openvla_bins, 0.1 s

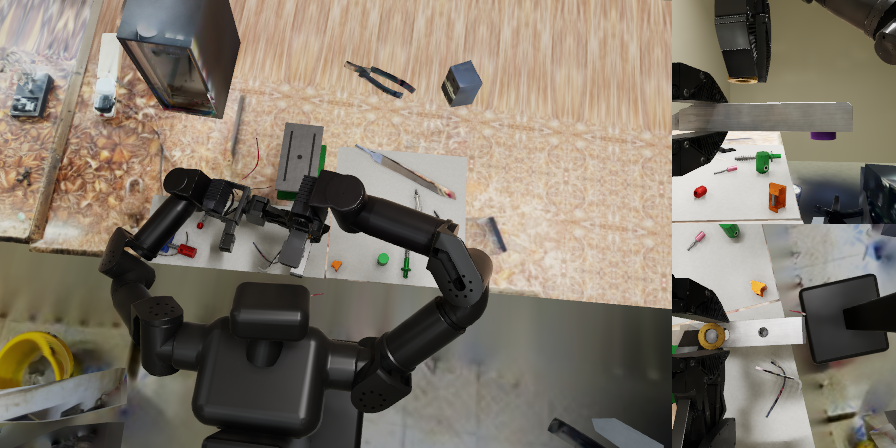R -74 28 1290, -8 29 95, -94 -33 2, 28. L -71 5 1348, 96 29 0, -9 29 95, 26. Camera 1445, 0 -28 -96

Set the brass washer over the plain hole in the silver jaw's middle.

128 128 128 128 128 128 0 128 128 128 128 128 128 0
